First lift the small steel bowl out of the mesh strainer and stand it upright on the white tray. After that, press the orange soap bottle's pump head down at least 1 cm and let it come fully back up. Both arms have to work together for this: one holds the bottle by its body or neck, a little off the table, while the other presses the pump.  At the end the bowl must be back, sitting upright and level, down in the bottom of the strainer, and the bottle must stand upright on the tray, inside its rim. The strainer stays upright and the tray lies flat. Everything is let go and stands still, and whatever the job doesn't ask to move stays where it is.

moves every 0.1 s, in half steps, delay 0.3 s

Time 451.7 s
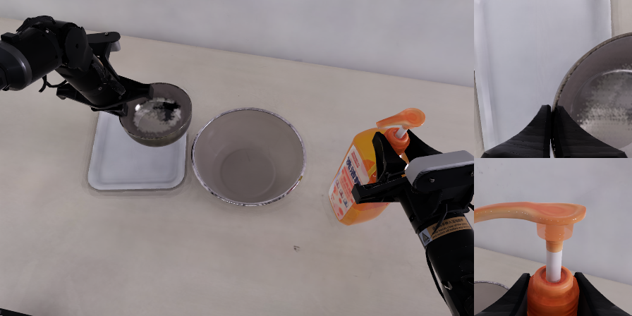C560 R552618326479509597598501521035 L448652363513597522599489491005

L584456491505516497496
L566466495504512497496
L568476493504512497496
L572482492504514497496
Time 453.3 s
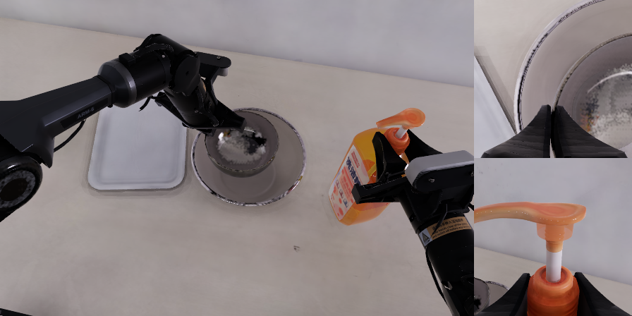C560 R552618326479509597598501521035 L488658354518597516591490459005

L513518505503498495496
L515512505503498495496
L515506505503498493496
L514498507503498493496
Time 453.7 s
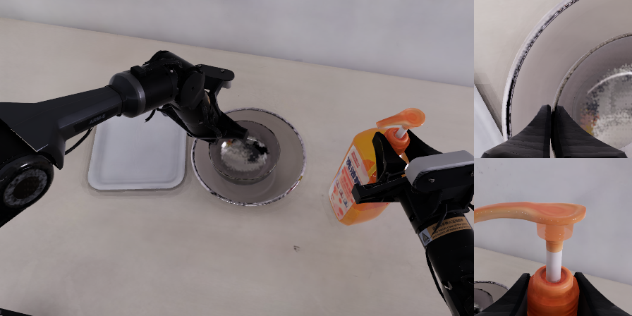C560 R552618326479509597598501521035 L489665354519597516590490458005

L512498508503498493496
L512500508503498493496
L512502508503498493496
L509502506503498495496
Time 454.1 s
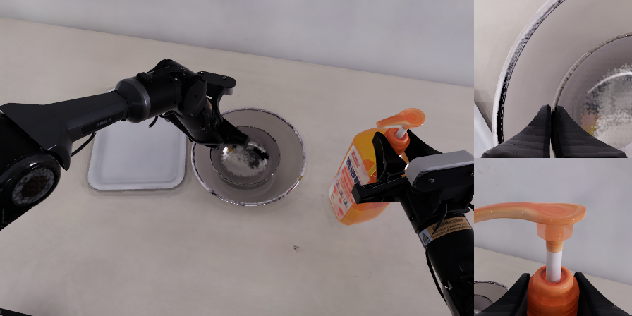C560 R552618326479509597598501521035 L490668354519597516590490458005

L509498506
L507498503
L505498503
L505498503
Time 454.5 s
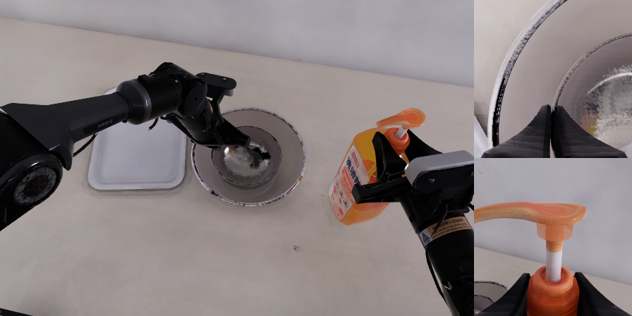C560 R552618326479509597598501521035 L491669354520596518590489458005

L504498501
L507498503
L504498501
L504498501
L504498501
L504498501
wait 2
L502498500500500498521
L502498500500500498521
L500498502500500500514
hold
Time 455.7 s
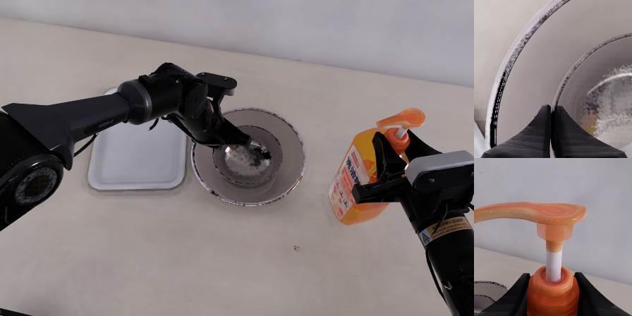C560 R552618326479509597598501521035 L491669355521596518590488458008

hold
hold
hold
R500496500500502500490
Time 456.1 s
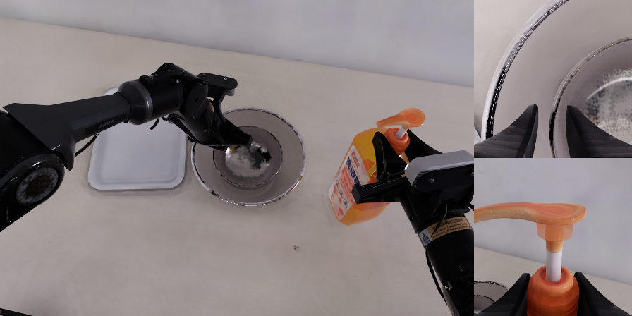C560 R552618326479509597598501521035 L492669355521596518590488459024

R500494500500504500490
R502484502500506500490 L495492497
R504474501502508498490 L495484495
R504460501502508498490 L488462492
R502450502504508497490 L486440491
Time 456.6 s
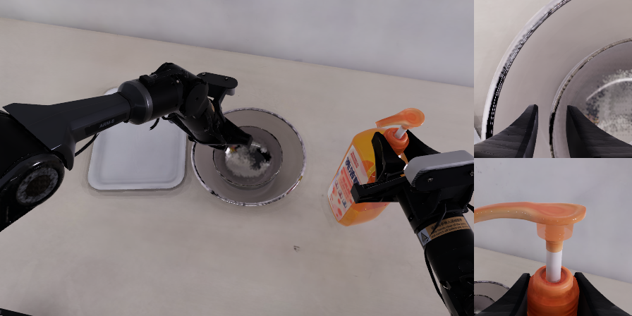C560 R552618326481510598598503519035 L492669355521596518590488459024

R502446502504508497490 L476420491505500497500
R500450502504506499490 L467412490507498496500
R501458504504506497490 L466420493507498496500
R501460504 L453428491507496496500
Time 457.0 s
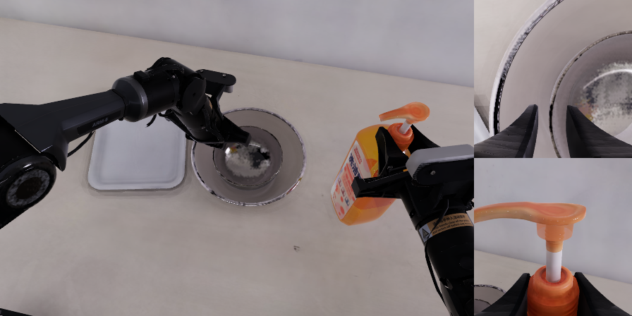C560 R552613326485511598599502515035 L490663353521596517590487459024

R500460502504504497490 L443432489508494498500
R500456502 L438432488510494498500
R495454503 L434434487513494495500
R491454506 L427440484515494495500
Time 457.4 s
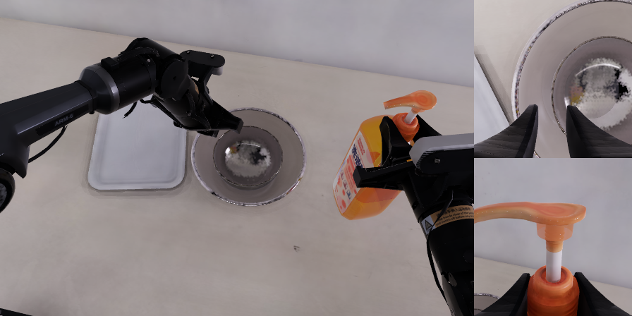C560 R552609326488511599599502512035 L486650351524594522590486459024

R487454507 L425442482517494495500
R474458511 L425446482519492494500
R462460516504494497490 L425448480521492494500
R454462517504492497490 L426452478521492494500
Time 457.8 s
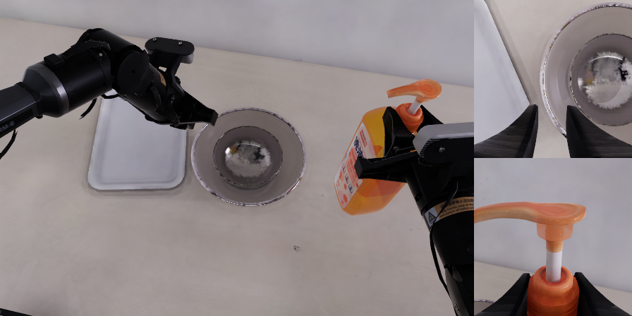C560 R551604327489511599599502511035 L475639348526592529591487462024

R440468526504488499490 L427456474521494494500
R429476533503486495490 L427462470524494495500
R422480536504484497490 L429466469522494496500
R420482536504482497490 L435472470522494496500
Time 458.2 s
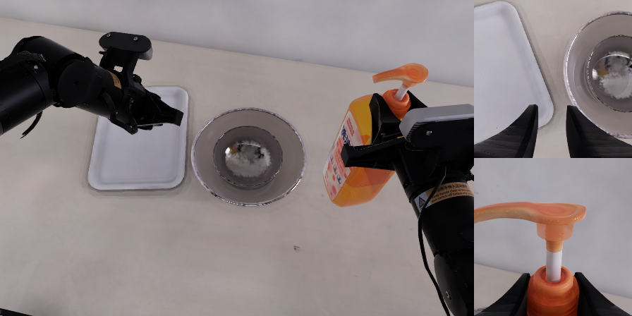C560 R545600329486511598599502514035 L465632344527588538592487464024

R418484537505480497490 L441478471520494496500
R415482535505480497490 L443482471520494496500
R436480527507484496490 L457488480516496497500
R434476527509486496490 L459490480514496499500
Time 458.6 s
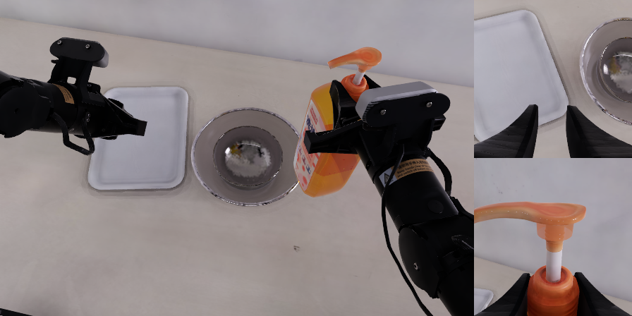C560 R531600335475513596597503525035 L453626338528582549593488466024

R428474529510484498490 L461492477516494499500
R419474535510484498490 L456494472516494497500
R436474525510486500490 L463496479514494497500
R436474525510486500490 L465498480514494497500
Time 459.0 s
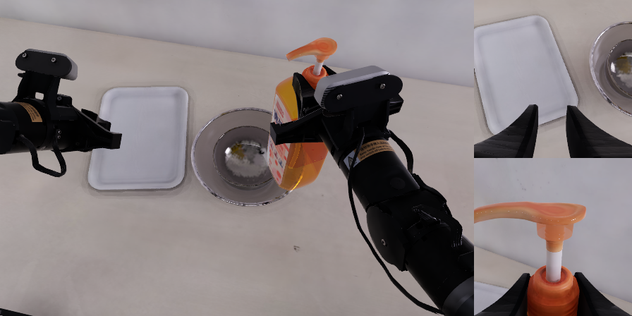C560 R521601339468514594595502532035 L448624334528579555594489467024

R430474528510486500490 L467500478514496497500
R419472533510484498490 L464500475516494499500
R433472524510486498490 L472500481512496500500
R433472522510488498490 L474502483512496498500
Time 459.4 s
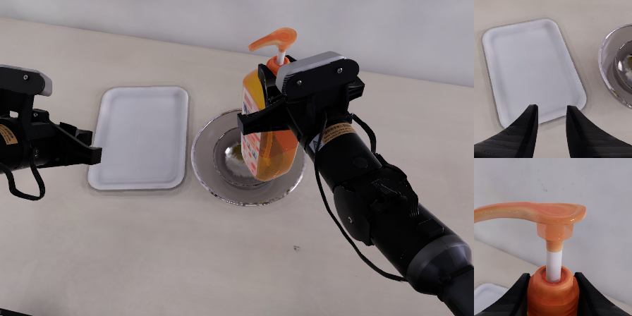C560 R509602345461514591592503539035 L441624329527574561595491469024

R427474525508488498490 L472504483512496498500
R418474531508486498490 L471506479514496499500
R437476523508488498490 L480504484512496498500
R437474521508490498490 L481506485512496498500
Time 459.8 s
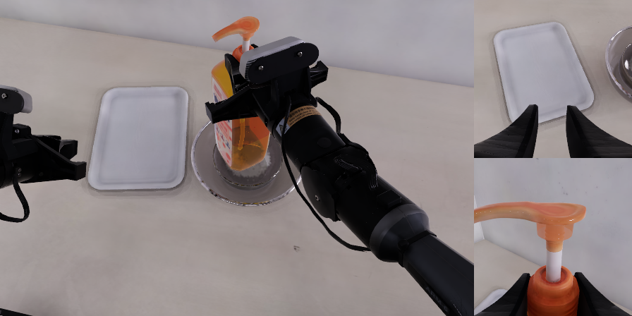C560 R497602350454513588589502546035 L437625325526571566595493470024

R429474522508488498490 L478506484512494498500
R420472528508488498490 L474508483512494498500
R439472520508490500490 L481506487510496498500
R436472519508490500490 L482508489510496500500
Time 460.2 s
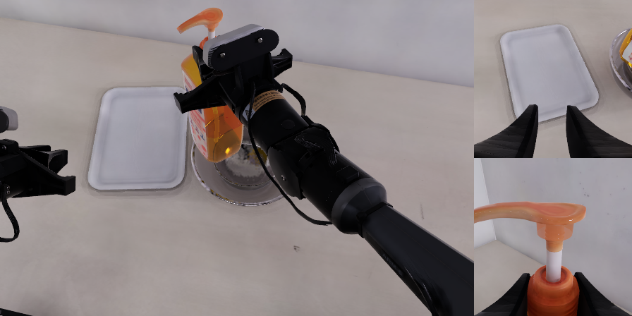C560 R485603354450514585586502551035 L434626322526567570596493472024

R431474522508490500490 L483508487510496500500
R422474528508490500490 L481510485512496500500
R443472520508492500490 L484508489510496498500
R442480518508492500490 L486508491510496498500
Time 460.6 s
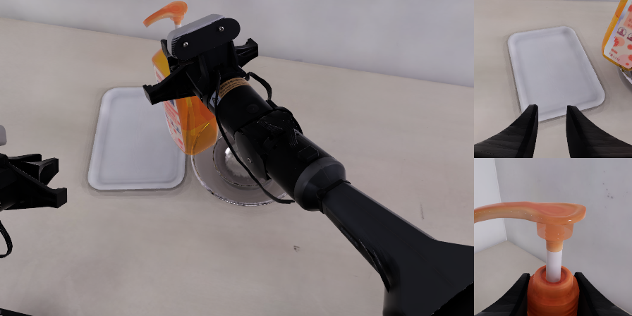C560 R474604359445514582583503555035 L431627319525564573596494473024

R438488518508492500490 L486508491510496498500
R431492524510492500490 L485512489510496498500
R435508523510492500490 L485512489510496500500
R441518520508492500490 L485512489510496500500
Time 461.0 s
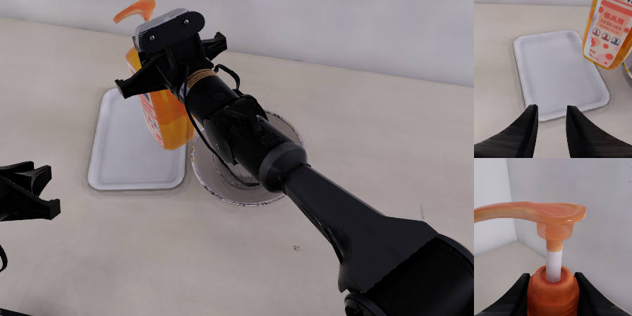C560 R464607363442514580581503558035 L429628317523560576596496474024

R444522517508494500490 L485512489510496498500
R456522513511494502490 L486512491510496500500
R467512509513496502490 L488510492510496498500
R476498505513496504490 L491508496508498498500
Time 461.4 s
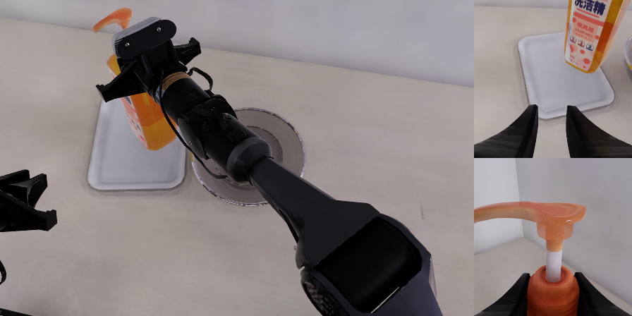C560 R454617367439516578579503561035 L427630315522557579597497475024

R480482504513496505490 L493506497508498498500
R488470502513498505490 L496504499506498499500
R492478500511498504490 L494504499506498499500
R494484499510498500490 L494502499505498497500
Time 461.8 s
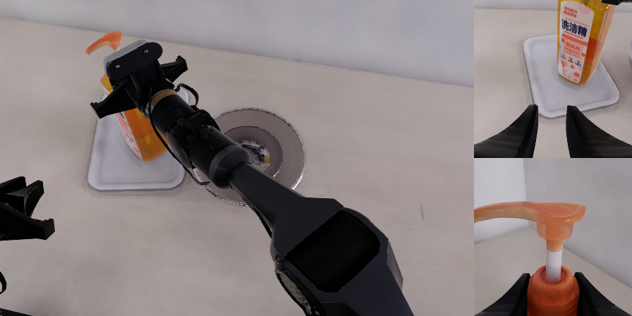C560 R448627369438517577578502563035 L425632313521555581597498477024

R494490499508498500490 L494504499505498497500
R494494499506498499490 L496504499
R494500499506498499490 L496504499
R496500499 L496502499
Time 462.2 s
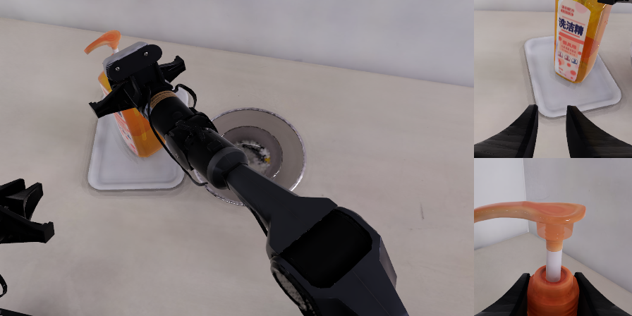C560 R447627369437513577578502563035 L425633313520553582597498477024

R496504499 L494502499504498499500
R497512496 L494504499
R497510496 L494504499
R497510496 L496504501
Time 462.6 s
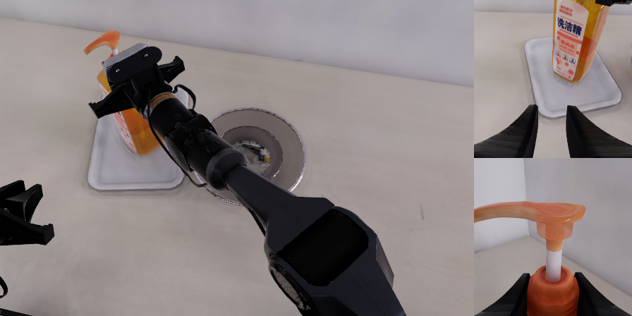C560 R447627370437511577578502563035 L424633313520552583597499477024

R497510496 L496504501
R497510496 L498504500
R500510498 L498504500
R500510498
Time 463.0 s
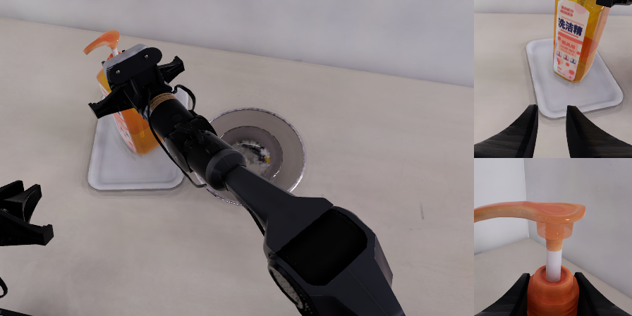C560 R447627370437510577578502563035 L424633313520552583597499477024

R500508498
R500508498
R500508498
R500508500
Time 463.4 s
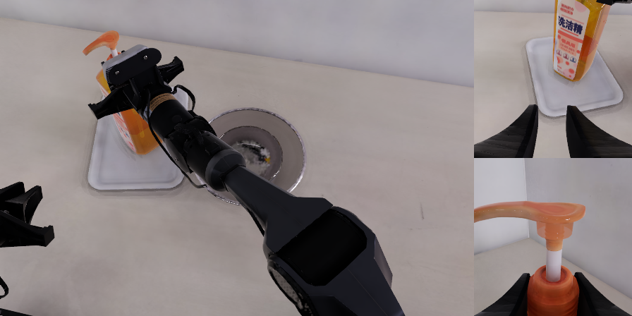C560 R446627370437509577577501563035 L424634312520552583597499478024

R500506500
R500506500
R500506500
R500506500
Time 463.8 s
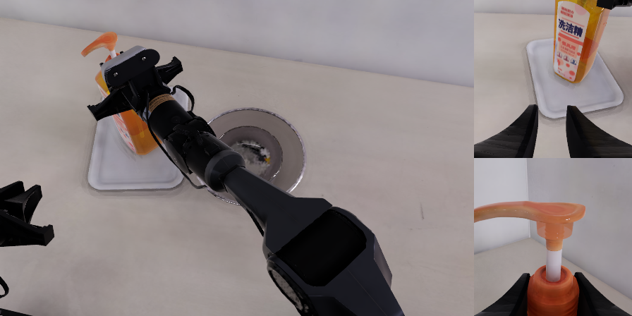C560 R446628369436509577577500564035 L424633313520551583598499478024

R500506500
R500506500
R500506500
R500504500
R500504500
R500504500
R500504500
R500504500
R502504500
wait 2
R500504500498500498540
R500502500498500500540
R500504500500500498538
R500512502498500498518
R500518502
R500516502
R500514502
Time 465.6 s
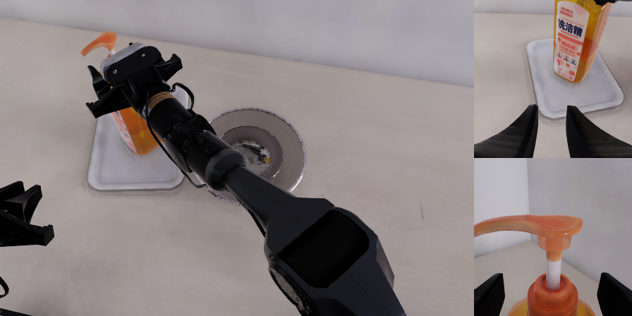C560 R446625369436508577577501564076 L424633313520551583598499478024

R500514502
R505510495
R510506488
R524500469
R538486454
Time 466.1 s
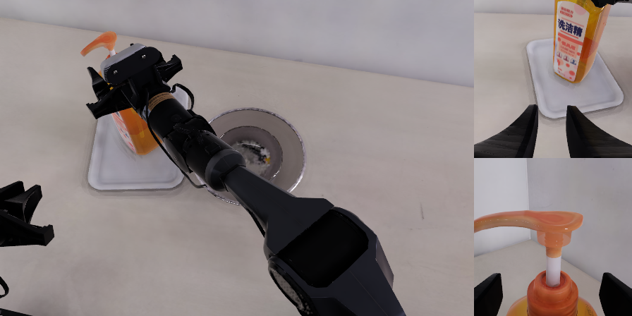C560 R446627369436509577577501564078 L424633313520551583598499478024

R544472444
R542468447505500503500
R535470452505500503500
R529476460
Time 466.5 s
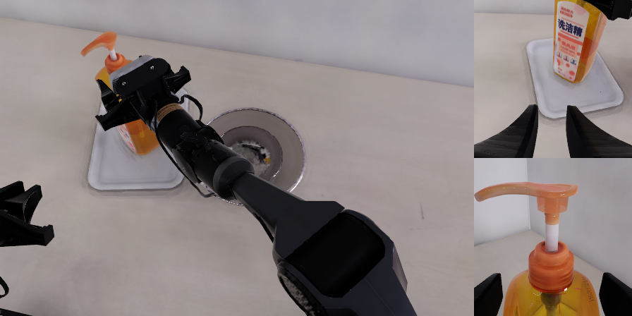C560 R451628363437512577577501563078 L424633313520551583598499478024

R524480465
R521484471
R518484476
R514486479
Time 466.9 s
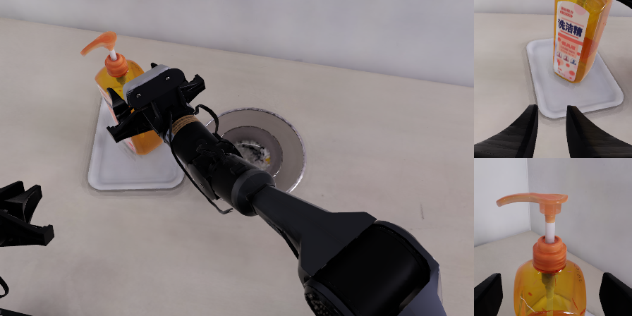C560 R456626357437512577577501563078 L424633313520551583598499478024

R509486482
R509488482
R511486484
R511486484
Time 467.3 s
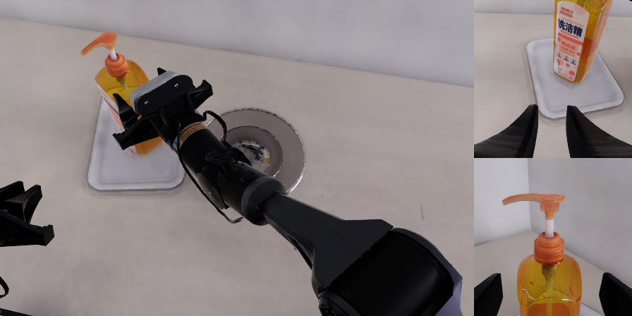C560 R460625354437511577578501563078 L424633313520551583598499478024

R505486487
R502488489
R501490494
R501492494
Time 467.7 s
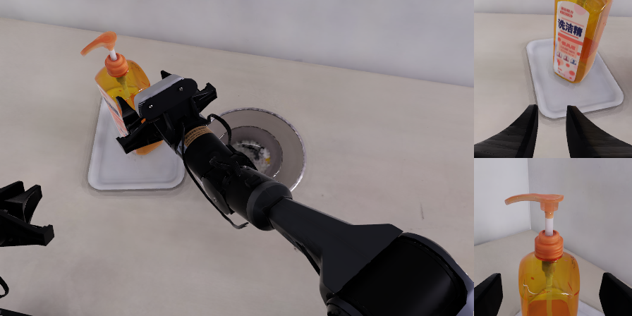C560 R461624352437511577578501563078 L424633313520551583598499478024

R501492494
R501490494
R501492496
R500494498
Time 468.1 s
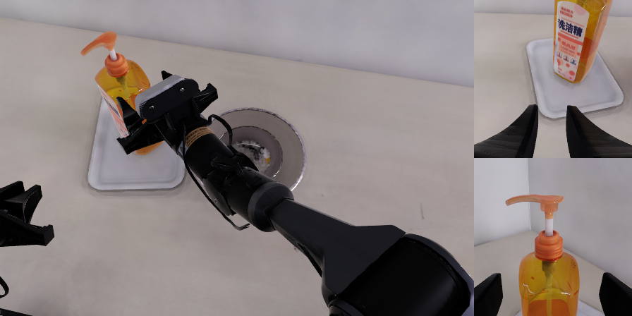C560 R461624351437511577578501563078 L424633313520551583598499478024

hold
hold
hold
hold
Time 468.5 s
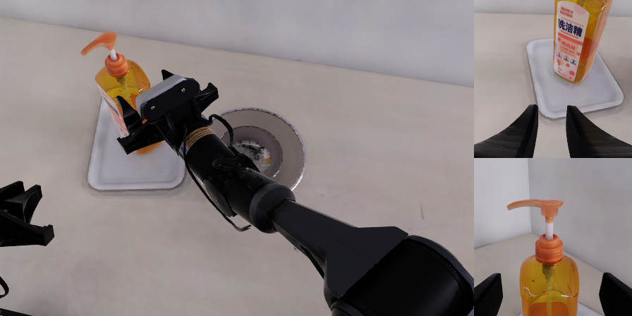C560 R461623351437509577578501563078 L424633313520551583598499478024

hold
hold
hold
hold
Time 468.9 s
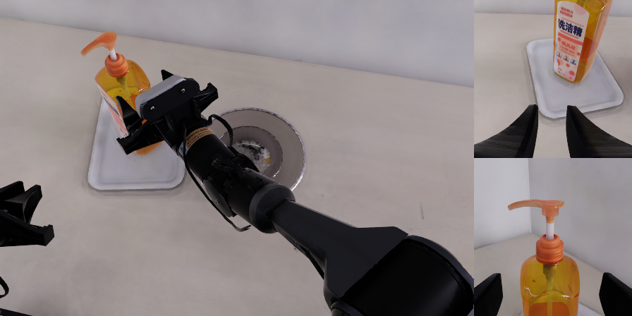C560 R461623351437509577578501563078 L424633313520551583598499478024

hold
hold
hold
hold
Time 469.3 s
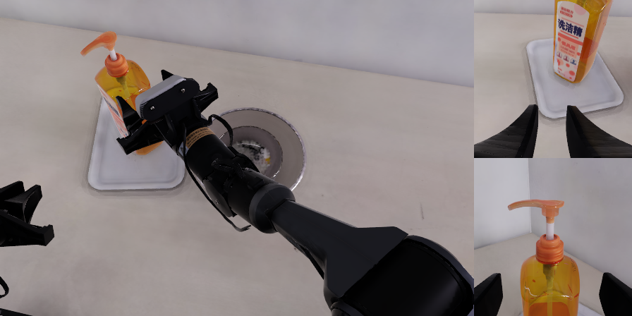C560 R461623351437509577578501563078 L424633313520551583598499478024

hold
hold
hold
hold
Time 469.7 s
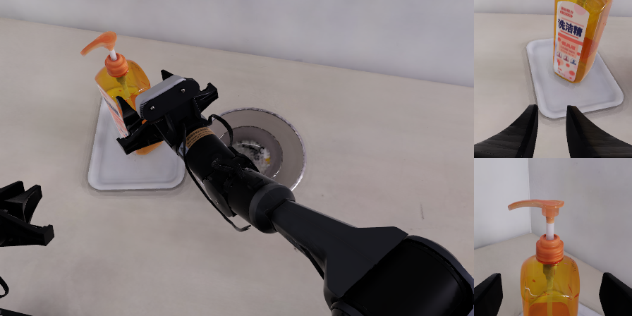C560 R461623351437509577578501563078 L424633313520551583598499478024

done
